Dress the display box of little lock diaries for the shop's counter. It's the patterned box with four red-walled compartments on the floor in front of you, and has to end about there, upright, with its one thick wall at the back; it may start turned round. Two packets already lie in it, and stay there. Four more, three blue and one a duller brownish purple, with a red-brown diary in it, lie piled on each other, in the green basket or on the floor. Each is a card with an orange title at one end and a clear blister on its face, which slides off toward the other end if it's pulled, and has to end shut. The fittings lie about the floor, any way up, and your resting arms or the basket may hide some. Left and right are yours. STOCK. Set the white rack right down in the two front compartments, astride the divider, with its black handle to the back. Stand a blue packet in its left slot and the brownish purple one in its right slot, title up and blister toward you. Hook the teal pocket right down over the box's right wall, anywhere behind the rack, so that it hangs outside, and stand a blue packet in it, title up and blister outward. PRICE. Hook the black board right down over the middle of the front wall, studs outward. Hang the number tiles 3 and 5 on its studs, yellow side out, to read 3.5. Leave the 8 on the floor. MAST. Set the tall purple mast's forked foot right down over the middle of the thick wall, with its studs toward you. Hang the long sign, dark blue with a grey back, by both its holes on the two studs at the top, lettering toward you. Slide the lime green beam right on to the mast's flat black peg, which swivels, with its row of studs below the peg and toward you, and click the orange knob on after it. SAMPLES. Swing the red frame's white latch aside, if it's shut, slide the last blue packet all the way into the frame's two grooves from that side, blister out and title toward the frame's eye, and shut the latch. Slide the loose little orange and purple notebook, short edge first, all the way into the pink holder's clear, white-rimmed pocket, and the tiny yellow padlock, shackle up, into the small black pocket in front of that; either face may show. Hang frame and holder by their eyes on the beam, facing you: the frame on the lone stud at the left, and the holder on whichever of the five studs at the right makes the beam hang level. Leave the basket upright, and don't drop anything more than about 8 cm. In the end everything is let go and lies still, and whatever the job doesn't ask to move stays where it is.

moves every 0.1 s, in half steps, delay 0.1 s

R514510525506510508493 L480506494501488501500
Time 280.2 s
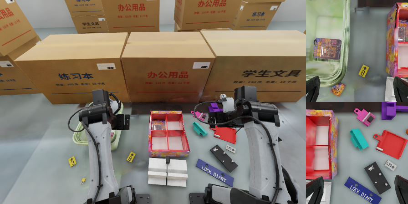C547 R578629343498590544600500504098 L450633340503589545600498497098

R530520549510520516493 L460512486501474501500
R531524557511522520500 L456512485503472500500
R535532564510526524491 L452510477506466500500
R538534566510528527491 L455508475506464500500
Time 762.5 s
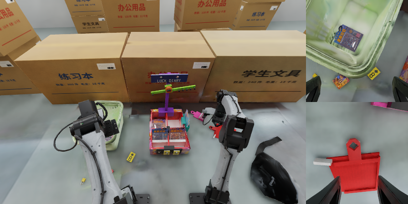C547 R604687378519598494544497590051 L434640330486589543594498535095

R490514496489490500500
R490514496490494501500
R492516494490496501500
R492514494492498500500
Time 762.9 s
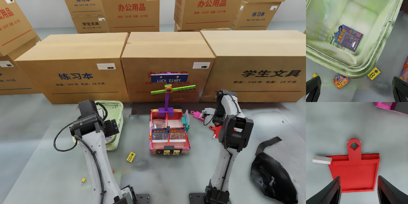C547 R603688378519598493540499591051 L434640330486589543594498535095

R494508497
R497502497
hold
hold
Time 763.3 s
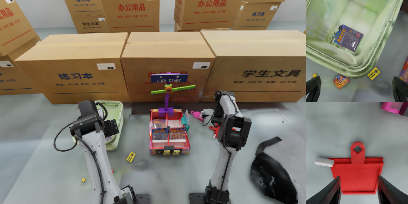C547 R602689378519598490539502592051 L434640330486589543594498535095

hold
R506522503503502500500
R511542506504502499500
R511550506
R510548507504500499495
R510542510507500499495
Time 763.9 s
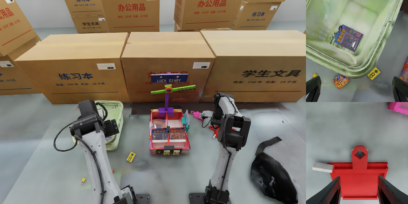C547 R602694377519598490539502592050 L434640330486589543594498535095

R510542504
R508540503503500500500
R510526504
R511520506
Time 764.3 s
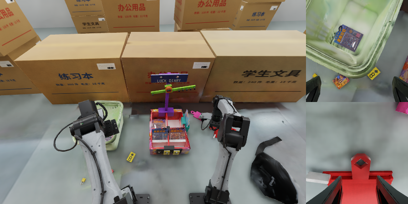C547 R602699377519598490539501592047 L434640330486589543594498535095

R510524501
R510530496
R510532496
R510530496
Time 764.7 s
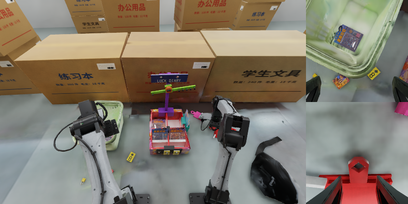C547 R602701377520598491539501592047 L434640330486589543594498535095

R511522500
R511518500
R511514500
R510514499
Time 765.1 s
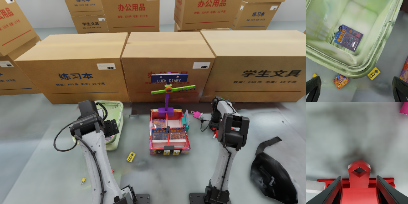C547 R602702377520598491539500592047 L434640330486589543594498535095

R508514497
R507512496
R504508499
R501504501
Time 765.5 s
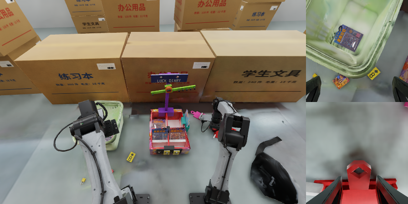C547 R604703377520598491539500592047 L434640330486589543594498535095

hold
hold
R497500492493500501467
R494500480489500503467
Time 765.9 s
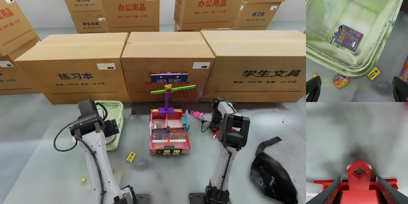C547 R604704377519598490539501592031 L434640330486589543594498535095

R494472489494500503483
R493444493496500504489
R489424500504510504489
R487412510513518504489
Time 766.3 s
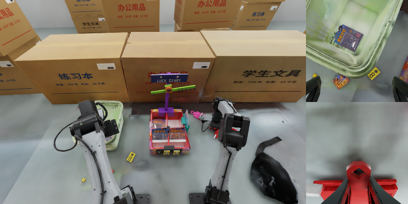C547 R604700377520598490539501592025 L434640330486589543594498535095

R477416500517530508490
R472406497523540508490
R465392499528548508490
R460386497533552510490
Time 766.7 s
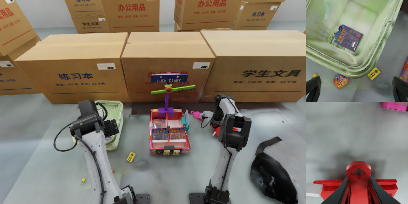C547 R602693378516599494552497585025 L434640330486589543594498535095

R455390492530552513490
R453400485528552514490
R450402482530552516490
R445402479528552517490
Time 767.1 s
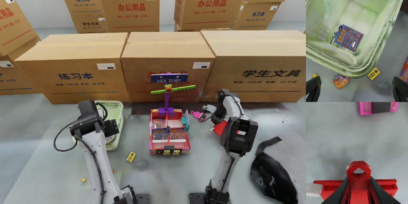C547 R600681377512599503572490569025 L434640330486589543594498535095

R439396482533550518490
R438392483535550518490
R435394477534550520490
R435394475535550521490
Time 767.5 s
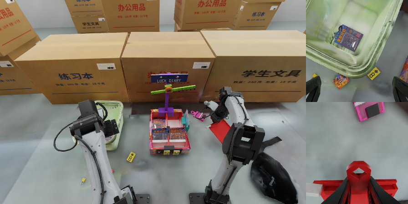C547 R593668373507599513586487549025 L434640330486589543594498535095

R435394475534548523490
R433396473535548524490
R433396473535546527490
R432400469534546528490
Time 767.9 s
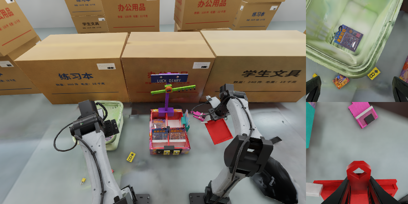C547 R586656368503597525596490527025 L434640330486589543594498535095

R435402472535546530490
R436404470534546531490
R438408472535546532490
R441408475535546535490
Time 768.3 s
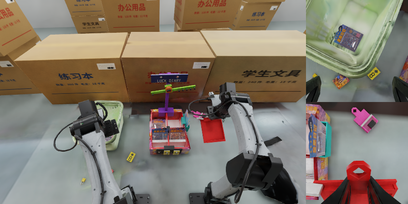C547 R578644363499593537600499505025 L434640330486589543594498535095

R443412477534544537490
R446412483535544538490
R449416486534542540490
R452418486534542542490
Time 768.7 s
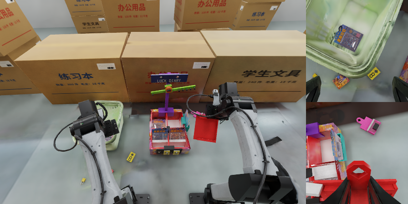C547 R572636358494588548598514486025 L434640330486589543594498535095

R456418490534542542490
R459420493533542544490
R460422494533540544490
R465426496531540545490
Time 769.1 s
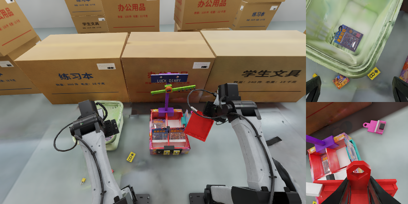C547 R566629356490581557589533469025 L434640330486589543594498535095

R470432496528536542490
R473436496527534541490
R479444499524526532490
R482450499521520527490
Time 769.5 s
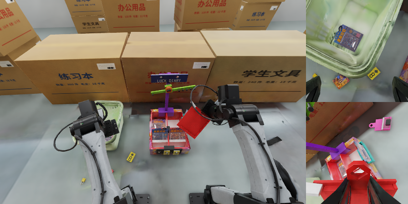C547 R563626354486576563576549458025 L434640330486589543594498535095

R489454500520512517490
R492456500518508513490
R492456500520504508490
R490458499518502507490
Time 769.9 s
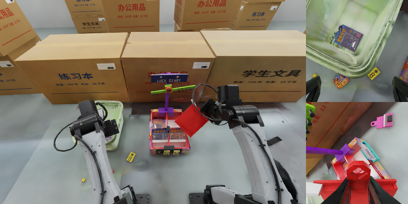C547 R563625354486575564571553454025 L434640330486589543594498535095

R490458499520502506490
R493462499518500504490
R496474501511500503490
R499490504
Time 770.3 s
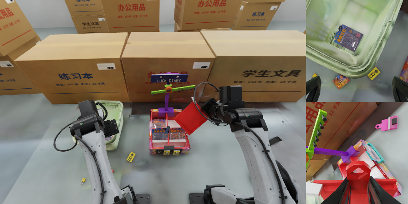C547 R562620353484569570570558458025 L434640330486589543594498535095

R499502504
R499502504
R500502503
R500504503
hold
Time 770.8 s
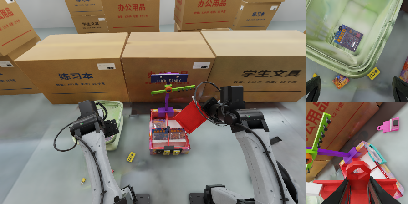C547 R562620354484569570569558458025 L434640330486589543594498535095

hold
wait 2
L480508520494512503500
L459518538490522507500
L453522547489526509500
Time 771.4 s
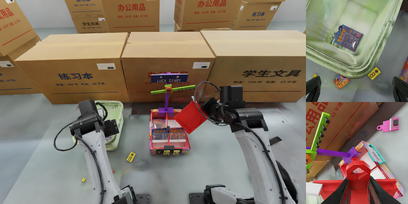C547 R562620354484569570569558458025 L432641332487590541595499532095

L446520557487530510490
L445508561487534513490
L446500559490532513495
L449510559487532513500
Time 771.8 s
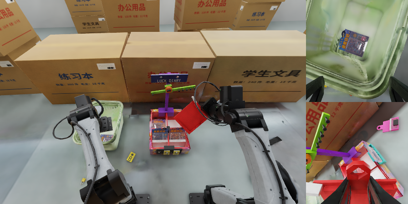C547 R562620354484569570569558458025 L423644342488593535598505519086

L452518559484532513500
L455518557484530513500
L463538551477530509500
L475556542472532506500
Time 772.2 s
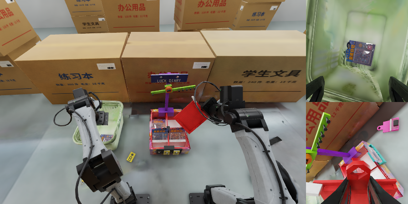C547 R562620354484569570570558458025 L416647352489594531599511504086

L484548527476524504500
L494560511475516497500
L501566499473510490500
L500578497473506487500
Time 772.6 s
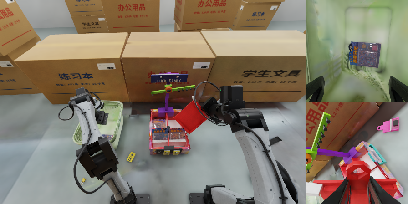C547 R562620354484569570570558458025 L413656356492598520599510494086

L499590496470504484500
L499594493473502487500
L497596489473502487500
L504594482477502489500
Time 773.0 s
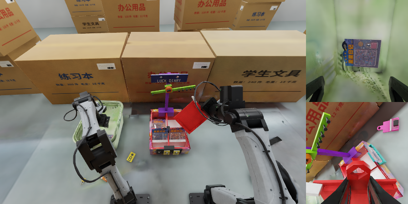C547 R562620354484569570570558458025 L413669356498600508600502493086

L504586482482502490500
L508574480484502493500
L504550487490502496500
L501544490493502496500
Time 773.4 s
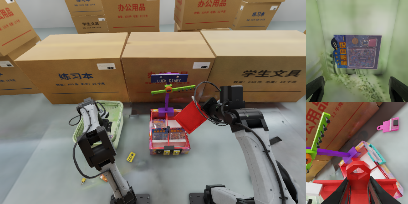C547 R562620354484569570570558458025 L414680354502600502600498492086

L501542490493502496500
L504544487492502497500
L506540486492500497500
L504538487492500497500
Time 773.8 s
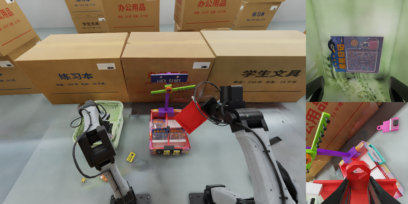C547 R562620354484569570570558458025 L415684354502600502600498492086

L506534489493500496500
L506532489493502496500
L507534487492502497500
L506528486492500497500
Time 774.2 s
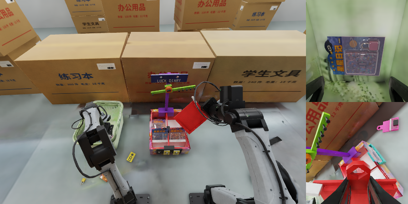C547 R562620354484569570570558458025 L415687354502600502600498492086

L504524487492500497500
L503518489493500496500
L506518489493500496500
L506518489492502497500
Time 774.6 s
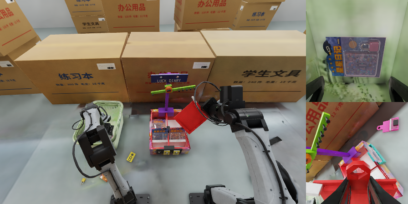C547 R562620354484569570570558458025 L415687354502600502600498492086

L504518487492500497500
L504516487492500497500
L504512490493500496500
L504506493
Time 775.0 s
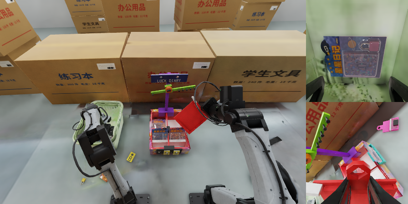C547 R562620354484569570570558458025 L415689353503600499600497492086

L503500494
L503498497
hold
hold
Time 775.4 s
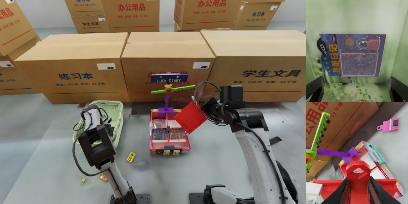C547 R562620354484569570570558458025 L415690352504600498600496492086

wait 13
L499520501504500501500
L497538503507502501500
L499542501508502500500
L499538501508500500500
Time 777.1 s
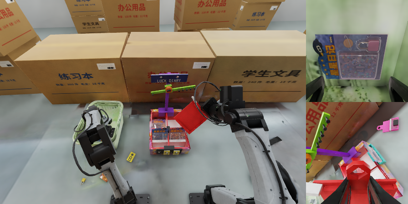C547 R562620354484569570570558458025 L416695351504600497599495491086

L496528507508500500500
L497526506508500500500
L500522503507500499500
L503524500
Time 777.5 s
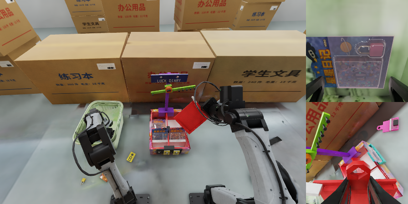C547 R562620354484569570570558458025 L416699351503600499599496490086

L501520501
L503520503
L501522501
L503520500501498496500
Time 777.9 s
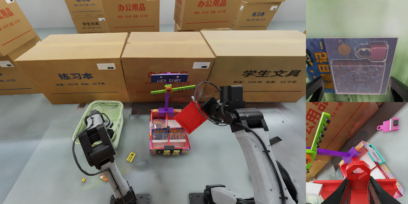C547 R562620354484569570570558458025 L416701351503600500599497490086

L503516500
L503514500
L503514500
L503514500
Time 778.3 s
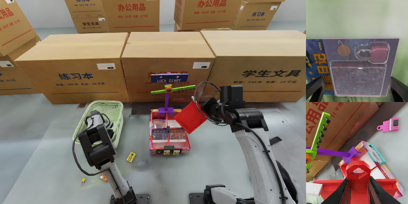C547 R562620354484569570570558458025 L416701351503600500599497490086

L504512499
L504510499
L504506499
hold
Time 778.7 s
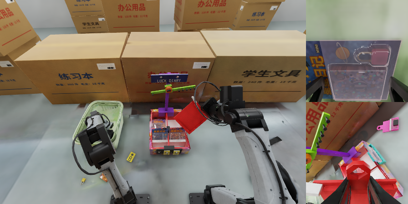C547 R562620354484569570570558458025 L416703351505600500599495490086

hold
hold
hold
L507500487494500497470
L514500477492500494470
